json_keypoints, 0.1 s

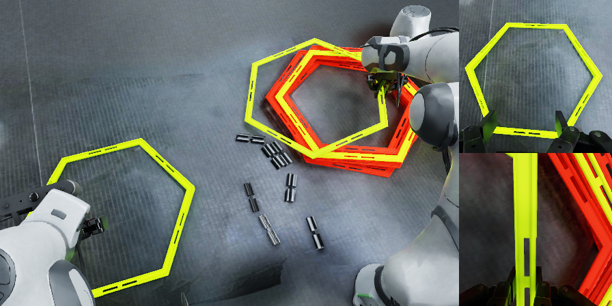R 540 -694 91, -9 -10 -99, -55 -82 14, 25. L 413 335 359, 42 -1 -91, -10 -99 -3, 74. Camera 123 123 1029, 42 -20 -89, -44 -90 0
{"right": {"points": [550.5, -681.8, 210.3, 552.1, -675.9, 88.4, 527.4, -712.5, 94.4]}, "left": {"points": [363.1, 336.9, 467.9, 408.4, 288.6, 357.4, 418.1, 381.9, 360.4]}}

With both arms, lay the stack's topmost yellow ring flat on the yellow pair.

{"right": {"points": [542.5, -684.0, 246.7, 546.2, -677.2, 126.5, 535.3, -694.0, 126.9]}, "left": {"points": [363.1, 336.8, 467.9, 408.4, 288.4, 357.4, 418.2, 381.9, 360.4]}}
